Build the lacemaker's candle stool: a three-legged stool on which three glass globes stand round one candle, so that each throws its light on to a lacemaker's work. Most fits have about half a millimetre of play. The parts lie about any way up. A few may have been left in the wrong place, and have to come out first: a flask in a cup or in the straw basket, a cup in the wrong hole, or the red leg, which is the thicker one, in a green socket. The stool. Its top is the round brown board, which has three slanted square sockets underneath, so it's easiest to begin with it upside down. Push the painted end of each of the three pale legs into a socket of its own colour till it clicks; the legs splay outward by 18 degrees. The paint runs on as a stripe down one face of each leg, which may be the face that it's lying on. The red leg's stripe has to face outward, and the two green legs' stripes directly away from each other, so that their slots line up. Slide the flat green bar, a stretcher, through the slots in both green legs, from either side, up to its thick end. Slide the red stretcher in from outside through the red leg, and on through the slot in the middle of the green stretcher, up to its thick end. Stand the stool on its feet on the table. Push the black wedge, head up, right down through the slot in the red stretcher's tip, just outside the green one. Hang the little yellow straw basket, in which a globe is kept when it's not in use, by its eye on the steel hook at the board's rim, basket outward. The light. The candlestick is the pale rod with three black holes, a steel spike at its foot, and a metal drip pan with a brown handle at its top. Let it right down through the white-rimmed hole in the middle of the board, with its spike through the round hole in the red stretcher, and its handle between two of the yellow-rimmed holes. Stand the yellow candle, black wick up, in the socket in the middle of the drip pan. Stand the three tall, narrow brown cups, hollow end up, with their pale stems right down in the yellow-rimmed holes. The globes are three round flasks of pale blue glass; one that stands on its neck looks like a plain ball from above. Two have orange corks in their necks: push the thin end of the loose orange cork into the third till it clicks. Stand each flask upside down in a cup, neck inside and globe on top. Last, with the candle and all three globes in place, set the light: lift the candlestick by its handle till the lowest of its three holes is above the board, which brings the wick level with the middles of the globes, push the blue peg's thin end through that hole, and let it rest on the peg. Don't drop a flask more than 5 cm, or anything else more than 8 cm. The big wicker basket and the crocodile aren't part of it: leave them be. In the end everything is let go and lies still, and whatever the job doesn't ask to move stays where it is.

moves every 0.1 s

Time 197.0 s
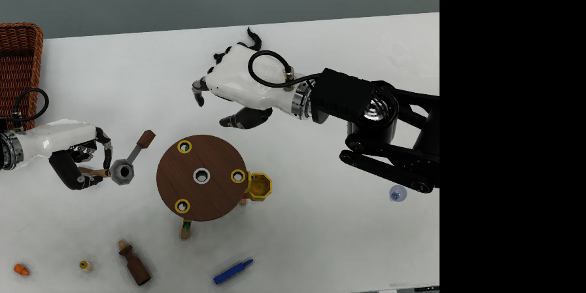C568 R489665331441574468423461551032e588617283 L450692317566563459540516590012e388617256

R472482508511492506500 L555472509488490483492
R485492503505496503500 L544478507491493487492
R495497500 L533484504494495490492
L517491502497498495492
L506498500
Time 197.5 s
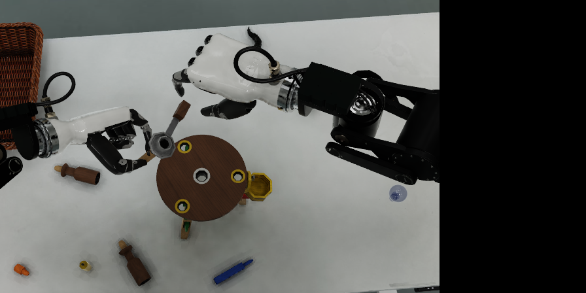C568 R484661332440574470423455544032e584618285 L466683320580544460534521592012e391619260

Le499504499
hold
hold
hold
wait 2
R497507501
